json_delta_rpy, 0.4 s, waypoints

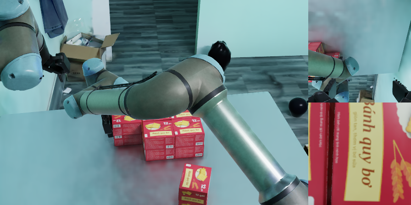R 696 90 34, 1 -13 -99, -100 -5 0, 61. L 367 220 522, 45 0 -89, 1 100 0, 87. Camera -516 -15 1137, 78 -4 -62, -6 -100 0

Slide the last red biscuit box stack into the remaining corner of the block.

{"right": {"position": {"x": -0.2, "y": 10.7, "z": 74.0}, "rotation": {"roll": 0.1, "pitch": -0.2, "yaw": 0.1}, "grip": 0.72}}
